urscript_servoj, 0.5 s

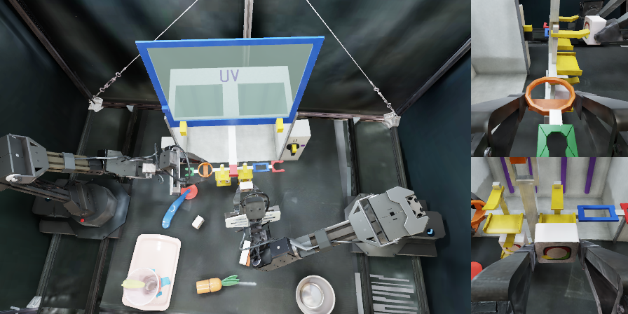R joints 20 23 9 109 -89 -56, 52 -28 186, 94 19 -29, 20 -98 -1, 36. L joints 28 -9 65 28 -43 -14, 113 102 158, 13 -96 -27, -99 -12 -3, 45. Camera -192 -4 1000, 39 2 -92, 6 -100 1
servoj([0.3574, 0.4019, 0.1568, 1.9066, -1.5613, -0.9752]) # right
rq_move(107) # right
servoj([0.4829, -0.1489, 1.1284, 0.4952, -0.7575, -0.2491]) # left
rq_move(71) # left

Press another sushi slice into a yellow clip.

servoj([0.3349, 0.4020, 0.1650, 1.8922, -1.5522, -0.9722]) # right
rq_move(255) # right
servoj([0.4874, -0.1470, 1.1134, 0.4968, -0.7559, -0.2595]) # left
rq_move(255) # left
